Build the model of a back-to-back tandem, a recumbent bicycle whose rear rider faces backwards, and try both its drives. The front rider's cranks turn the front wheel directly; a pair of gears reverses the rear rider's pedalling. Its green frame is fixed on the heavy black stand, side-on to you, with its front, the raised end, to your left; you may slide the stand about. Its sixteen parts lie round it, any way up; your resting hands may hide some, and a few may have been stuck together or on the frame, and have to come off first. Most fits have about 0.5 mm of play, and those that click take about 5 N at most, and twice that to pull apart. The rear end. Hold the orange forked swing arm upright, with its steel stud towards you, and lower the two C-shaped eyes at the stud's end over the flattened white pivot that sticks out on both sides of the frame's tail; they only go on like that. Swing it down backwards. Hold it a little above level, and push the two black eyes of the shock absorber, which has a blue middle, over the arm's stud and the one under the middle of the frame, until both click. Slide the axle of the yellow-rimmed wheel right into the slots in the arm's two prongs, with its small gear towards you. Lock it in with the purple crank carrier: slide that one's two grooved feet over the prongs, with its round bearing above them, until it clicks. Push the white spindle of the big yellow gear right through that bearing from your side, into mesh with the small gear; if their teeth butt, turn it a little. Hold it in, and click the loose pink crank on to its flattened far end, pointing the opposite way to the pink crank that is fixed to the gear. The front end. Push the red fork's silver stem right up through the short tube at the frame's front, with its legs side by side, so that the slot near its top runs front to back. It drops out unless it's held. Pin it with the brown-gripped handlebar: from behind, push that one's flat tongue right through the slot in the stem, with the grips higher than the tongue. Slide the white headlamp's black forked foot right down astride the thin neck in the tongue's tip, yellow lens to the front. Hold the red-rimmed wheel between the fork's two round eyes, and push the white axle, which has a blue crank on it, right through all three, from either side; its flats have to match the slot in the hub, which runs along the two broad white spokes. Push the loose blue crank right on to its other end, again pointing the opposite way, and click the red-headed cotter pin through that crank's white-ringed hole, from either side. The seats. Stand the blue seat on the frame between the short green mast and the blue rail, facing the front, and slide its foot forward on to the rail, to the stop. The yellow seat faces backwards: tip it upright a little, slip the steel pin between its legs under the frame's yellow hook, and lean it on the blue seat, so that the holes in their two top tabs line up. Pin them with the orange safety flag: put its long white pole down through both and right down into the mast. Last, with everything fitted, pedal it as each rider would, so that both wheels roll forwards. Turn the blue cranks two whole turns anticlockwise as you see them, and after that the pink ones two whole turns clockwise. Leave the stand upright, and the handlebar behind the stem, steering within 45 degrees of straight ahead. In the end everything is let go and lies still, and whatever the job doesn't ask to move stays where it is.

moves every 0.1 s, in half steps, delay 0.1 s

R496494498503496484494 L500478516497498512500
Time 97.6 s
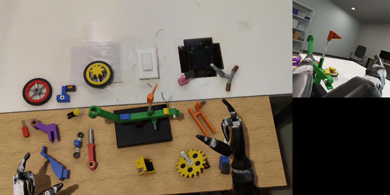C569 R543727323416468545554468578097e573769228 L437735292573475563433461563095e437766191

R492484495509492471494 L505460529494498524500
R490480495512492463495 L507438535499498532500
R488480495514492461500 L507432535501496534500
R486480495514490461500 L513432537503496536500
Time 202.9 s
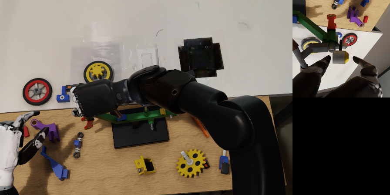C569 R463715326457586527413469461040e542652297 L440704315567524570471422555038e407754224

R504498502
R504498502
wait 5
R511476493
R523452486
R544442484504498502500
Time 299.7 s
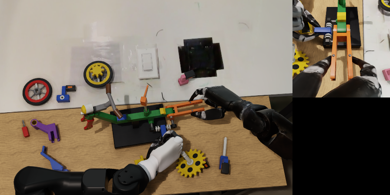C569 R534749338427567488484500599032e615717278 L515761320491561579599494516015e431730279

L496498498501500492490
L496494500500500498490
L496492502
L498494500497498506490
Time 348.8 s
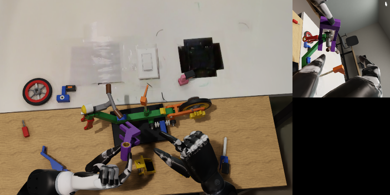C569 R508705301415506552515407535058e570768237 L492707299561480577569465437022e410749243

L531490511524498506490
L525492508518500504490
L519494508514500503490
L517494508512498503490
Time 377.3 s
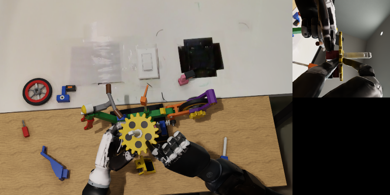C569 R501703301418511555473406479005e593752264 L497710308585452522469488594041e452770226

L512494501
L508496501500500500460e493498507
L504498500500500500460e489498505
L502498500502500500485
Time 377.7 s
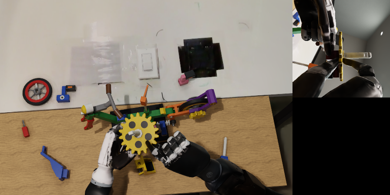C569 R501703301418511556473406479005e593752264 L498709309585452522468488594020e452770227

L502498498502500500486
L502498498500500500486
L502500498500500500486
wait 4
R500500500500500500529
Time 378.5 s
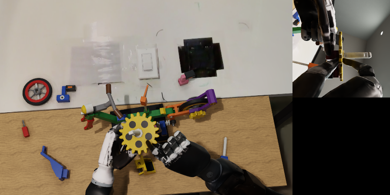C569 R501703301418511556473406479005e593752264 L498709309585452523468488594019e452770228

R500500500500500500529
R500500500500500500515
R500500500500500500505 L496500502
L496500502
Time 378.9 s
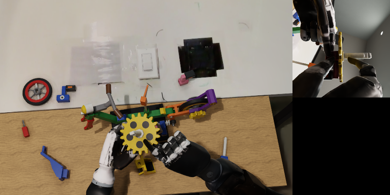C569 R501703301418511556473406479022e593752264 L499709308585452522469488594019e452770228

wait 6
R521498486
R543494470
R563496470494502503500
R572502477485502509500
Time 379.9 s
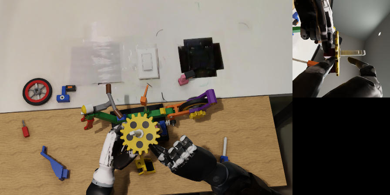C569 R505701297417510555474406478022e597751262 L499709308585452522469488594019e452770228

R555508487487502505500 Le483498508
R556510499483504506500 L496504478494510495490e471500489
R568506508475504512500 L494508453491518491490
R559506510479504510500 L494506457493514491490
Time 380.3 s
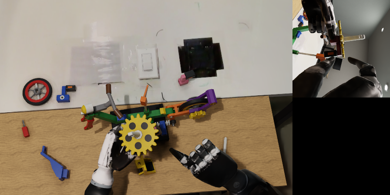C569 R519701296416510554482402492022e607749252 L498708305584449518473491596019e449770226

R556510521479508508500e528494456 L499516464487516491490
R561508536475508512500e522496462 L503518464481522488490e458498476
R547508531479508510500 L501514472485516493490e449494487
R545508536481508510500 L504516480484514497490
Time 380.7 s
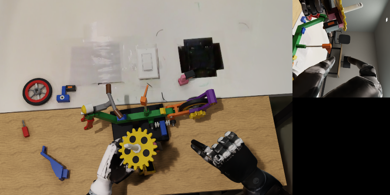C569 R529700301418511556490401506022e613747246 L498711298582445513485501599019e444770222

R550504543477510514500 L512516483481518492490
R546504542481512510500 L509514489483514492490e465492507
R547502539481510510500 L514512495480514494490e458488520
R554500545476510516500 L522514496478518498490
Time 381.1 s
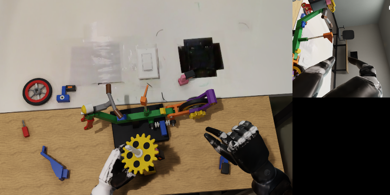C569 R537700308419511557500402520022e615746244 L500715296581442513496517599019e439769221

R547500539483510512500e495508487 L520506496484516499490
R549500535481510512500e493512487 L526504502484516497490
R557496537476510518500 L535504507478518496490e473482556
R547498531483508514500 L531502507484516499490e467480555
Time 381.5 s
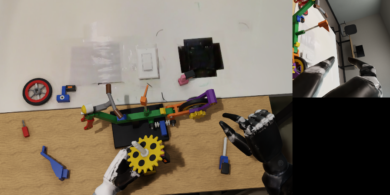C569 R546698314421511560511406531022e615746243 L504716296580441511508529595019e436767226

R550500529481508512500 L538500506486518503490
R559498532476508516500 L543500510480518500490
R552498527481508510500e499504494 L539500508484516502490
R549502535481508508500e494504503 L548500506482518504490e491470571
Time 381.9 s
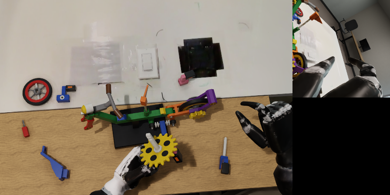C569 R556697320423511562522412543023e617745242 L512716297580441509520541589019e433764237

R552500543477506514500 L560502506476522504490e498464584
R537500534483506508500 L542498504487516505490
R515496513 L542498502487514507490
L554508501475518508490
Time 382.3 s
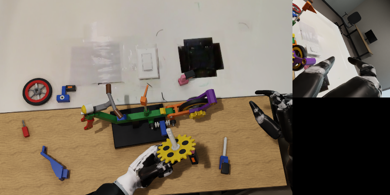C569 R564698327425514564529420553023e617745243 L522718298583445508530556578019e433758251

Re486514501 L564512498471520509490e515458576
Re482516502 L565512494473520512490e515452578
L558518497473518514490
L554524501471514513490
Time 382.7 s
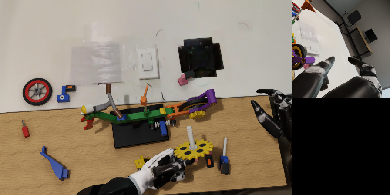C569 R565698327425515564530421553023e616746243 L533722297588452507535573558019e437751262

L550526505467510513490e523460554
L548530506465508511490e519454556
Re482516502 L543530518469504511490
Re480518502 L540532524467502511490
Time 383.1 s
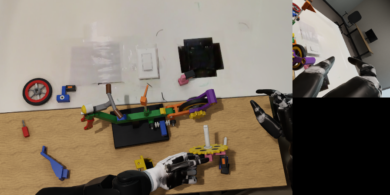C569 R564698327425516564528420553023e615746243 L542728299591461514533588536019e442745270

L535526529465498505490
L529520535472494501490e517462536
L521514532478494502490e506456539
L515510528486496503490
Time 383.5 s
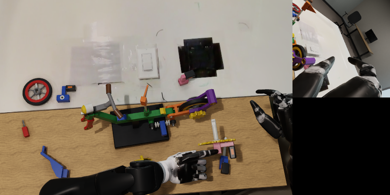C569 R564698327425515564529420553023e613748243 L548732304591465523532593517019e446742274

Re484514502 L510506523488496501490
Re482514502 L506508519490496499490e500474520
L506502517492498499490e498470522
L505504514494498501490
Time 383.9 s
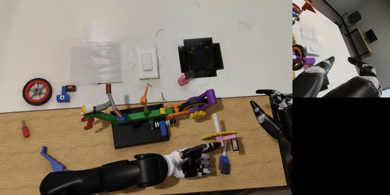C569 R564698327425515564529420553023e611749244 L551734308590466528532594510019e447737278

L502508518492496501490
L505506514492496499490
Re484512502 L505504513494498499490e501484512
Re484512502 L503500506e499484512
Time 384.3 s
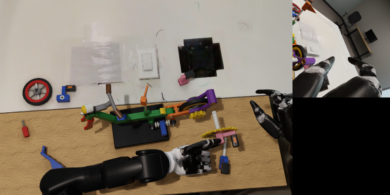C569 R564698327425516564528420553023e611750244 L551735311589467532533594505019e448735280

hold
hold
hold
hold
hold
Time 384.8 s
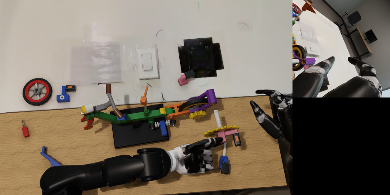C569 R564697327425515564529420553023e609751244 L552734311589467531533594505019e448734281

hold
L500504504495498512490
L499508510490496523490
L501498508497498516490
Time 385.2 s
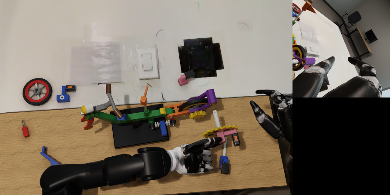C569 R564697327425515564529420553023e609751244 L551737312591477534524597501019e448731282

L503492510501500506490e500458524
L501496510500500504490e496458522
L497498512
L495498512
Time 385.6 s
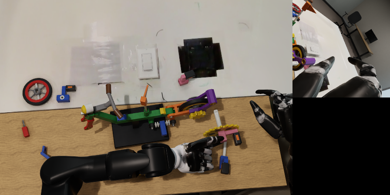C569 R564697327425515564529420553023e609751244 L552736313592480534521598500019e449726286

L498498504
hold
hold
L499498506
L499496512
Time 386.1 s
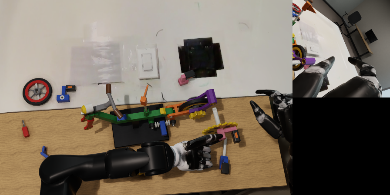C569 R564697327425515564529420553023e609751244 L551736314592480534521598501019e449725286

L497496512
L497496506e495484508
Le495486506
hold
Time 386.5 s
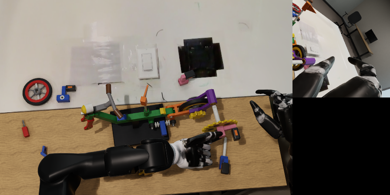C569 R564697327425515564529420553023e609751244 L551735315592480534521598501019e449723287

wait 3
L500502500
L500504502
hold
hold
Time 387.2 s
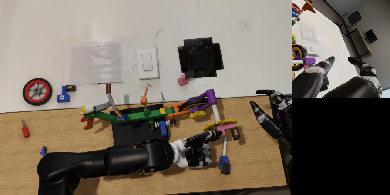C569 R564697327425515564529420553023e609751244 L551735316592480534521598501019e448722287

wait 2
L500502502
L497502506
L497502510
L497500512
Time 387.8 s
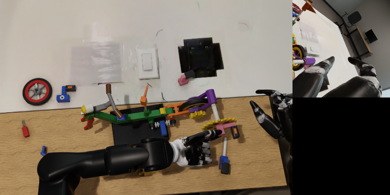C569 R564697327425515564529420553023e609751244 L551736317592480535521598501019e448722287

L499500508
L498500504
hold
hold
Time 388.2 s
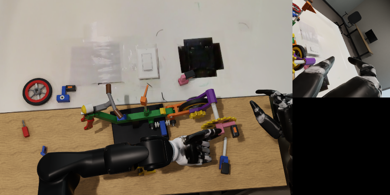C569 R564697327425515564529420553023e609751244 L551736317592480534521598501019e448722287

L497502514
L494502526
L493502535
L490502543
L488502545500494502490
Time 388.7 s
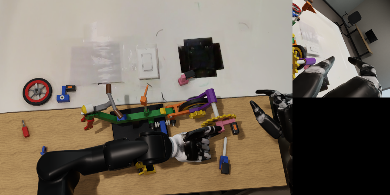C569 R564697327425515564529420553023e609751244 L551736320592479533522598500019e448721288

L491502533
L494502524
L494502520
L494502520
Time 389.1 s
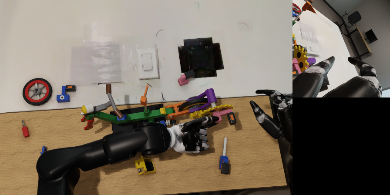C569 R564697327425515564529420553023e609751244 L550736326592479534522598501019e449719289

L494502520
L495502516
L497502514
L497502516
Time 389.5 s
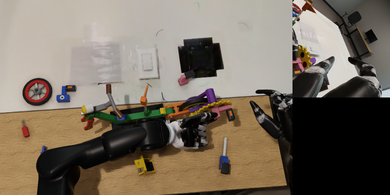C569 R564697327425515564529420553023e609751244 L549736329592479534522598501019e449718289

L497502514
L497502506e500488504
Le500488504
hold
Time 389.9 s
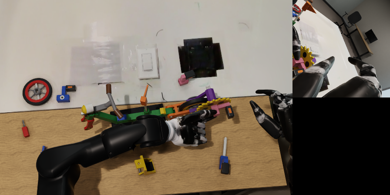C569 R564697327425515564529420553023e609751244 L549736330592480534522598500019e449717289

hold
hold
hold
R479508508496486496500 L498498498
R460514518491474489500 L499494494500498498490
